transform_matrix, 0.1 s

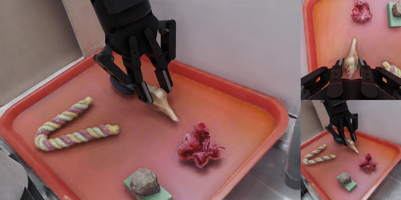R 287 -27 47, -5 -31 -95, -100 5 4, 28. Camera 72 -393 362, 38 68 -62, 76 -61 -21
matrix: -0.033 -0.998 -0.053 0.287 -0.951 0.047 -0.305 -0.027 0.307 0.040 -0.951 0.047; gripper: 0.028

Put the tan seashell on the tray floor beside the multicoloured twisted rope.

matrix: -0.045 -0.998 -0.044 0.293 -0.951 0.057 -0.304 -0.028 0.306 0.029 -0.952 0.043; gripper: 0.000
